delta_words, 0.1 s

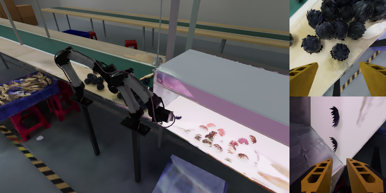R 115 752 783, 35 72 60, -14 67 -73, 31. L -233 738 1091, 45 89 11, 23 0 -97, 94. Camera 825, 0 60 80, 100 0 0

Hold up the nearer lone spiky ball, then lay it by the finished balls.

R left 5 down 2 away 10 tipaway 3 ccw 3 close 1 L right 0 tipaway 0
